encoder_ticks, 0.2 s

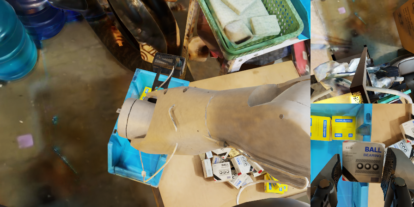R joints 35 -103 -62 -85 138 44 -29, 485 -107 167, 41 -37 -83, -51 -85 13, 49. L joints 117 15 -147 -106 -14 11 -72, 461 341 474, 54 -14 -83, -29 -96 -3, 121. Camera 186 27 1016, 34 -9 -94, -26 -96 0
2450,879,1338,1076,3613,2553,1723,49,3376,2214,373,840,1886,2177,1233,121

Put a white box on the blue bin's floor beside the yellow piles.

2421,848,1338,1139,3626,2579,1719,6,3376,2214,373,840,1886,2177,1233,121
